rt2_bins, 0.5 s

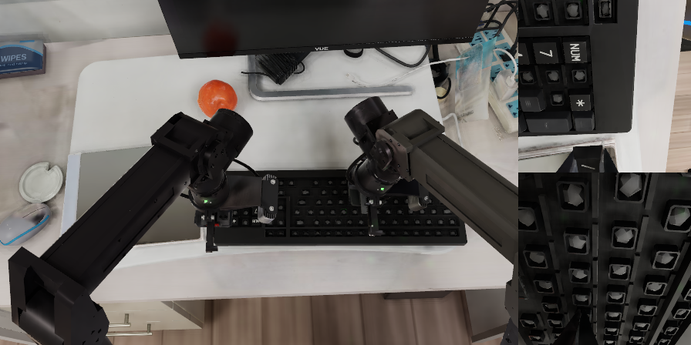R 317 -91 25, 0 24 -97, -100 2 0, 0. L 278 139 67, -7 1 -100, -100 0 7, 17. Camera 5 7 867, 40 7 -91, 0 -100 -8

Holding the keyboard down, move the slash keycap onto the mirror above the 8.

0 128 128 128 128 128 128 255 123 177 126 128 126 133 255
